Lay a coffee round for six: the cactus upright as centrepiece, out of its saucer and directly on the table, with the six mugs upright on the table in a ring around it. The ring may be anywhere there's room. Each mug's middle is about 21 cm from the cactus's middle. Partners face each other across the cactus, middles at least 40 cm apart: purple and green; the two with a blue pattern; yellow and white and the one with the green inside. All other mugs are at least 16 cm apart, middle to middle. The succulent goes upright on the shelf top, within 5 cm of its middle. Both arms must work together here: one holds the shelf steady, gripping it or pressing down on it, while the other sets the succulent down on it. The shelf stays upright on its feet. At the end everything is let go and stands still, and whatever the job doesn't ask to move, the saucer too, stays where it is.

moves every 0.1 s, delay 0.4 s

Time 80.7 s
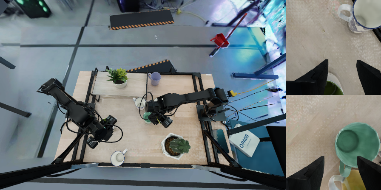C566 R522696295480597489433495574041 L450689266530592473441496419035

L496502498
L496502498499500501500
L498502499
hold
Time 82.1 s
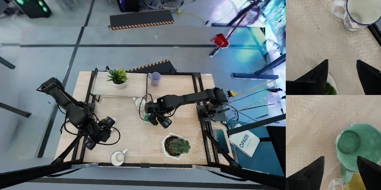C566 R521702294480597489433495574041 L447690264529592472441494420035

R497516498
R498508499500499500460
R499502500500499500460
R500500500500500500473
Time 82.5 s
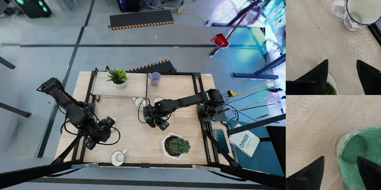C566 R519713293480597489433495574041 L447690264529592472441494420035

R500500499500500500493
R500500500500500500495
R500500500499500500495
R500500500499500500495
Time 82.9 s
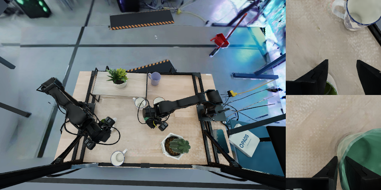C566 R519715293481597489432495573007 L447690264529592472441494420035

R499495500
R500491499
R499483500
R500478500
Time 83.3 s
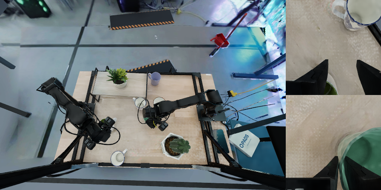C566 R519715293481597489433495574007 L447690264529592472441494420035

R500476500
R500477500
R500486500
R500495500
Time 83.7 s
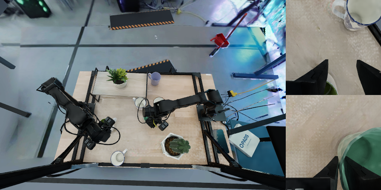C566 R518710293481597489433495574007 L447690264529592472441494420035

hold
hold
hold
hold
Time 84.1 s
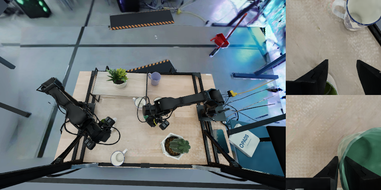C566 R518704293481597489433495574007 L447690265529592472441494420035

hold
R500489499
R500479499
R504465499500502500495
R509456499
R519455496500503500495
R527459494500504500495
R533475492500503500495
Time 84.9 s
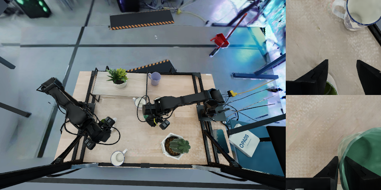C566 R519697293481598489433495574007 L447690265529592472441494420035

R534487492500502500495
R533495493501502500495
R533500492500503500495
R535504493
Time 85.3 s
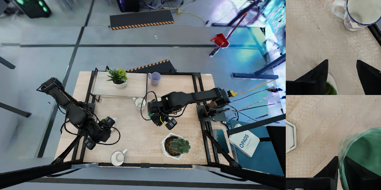C566 R528680290480597490436495577007 L447690264529592472441494420035

R536506493500502500495
R524503495
R523506495500502500495
R529508494500503500495
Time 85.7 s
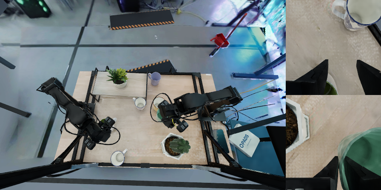C566 R542680287480597490438495579007 L447690264529592472441494420035

R536511492
R523507495
R518514496500502500495
R520521496500503501495
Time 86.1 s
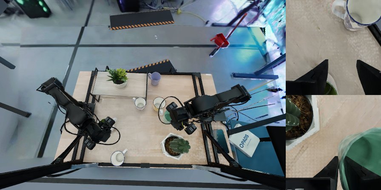C566 R553682284480597491440495580007 L447690264529592472441494420035

R525527495500503500495
R516517497
R511521497500502500495
R509528498
